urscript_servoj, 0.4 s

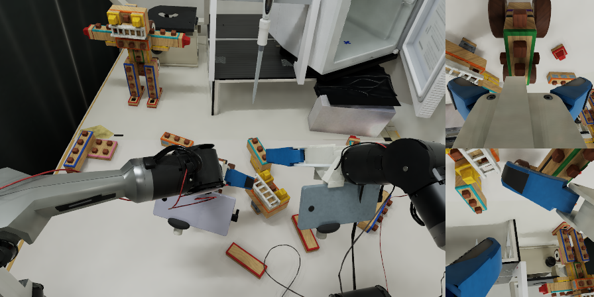R joints 7 47 -50 18 57 -49, 271 -183 222, 60 29 -74, -24 95 18, 69. L joints -67 102 -78 31 61 -105, 293 -36 120, 50 -9 -86, 27 96 6, 29. Camera -136 -16 705, 66 -5 -75, -3 -100 5
servoj([0.1298, 0.8219, -0.8669, 0.3198, 0.9988, -0.8500]) # right
rq_move(133) # right
servoj([-1.1752, 1.7731, -1.3633, 0.5362, 1.0729, -1.8273]) # left
rq_move(203) # left

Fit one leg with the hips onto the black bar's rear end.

rq_move(131) # right
servoj([-1.1973, 1.8176, -1.3365, 0.5981, 1.0423, -2.1038]) # left
rq_move(255) # left
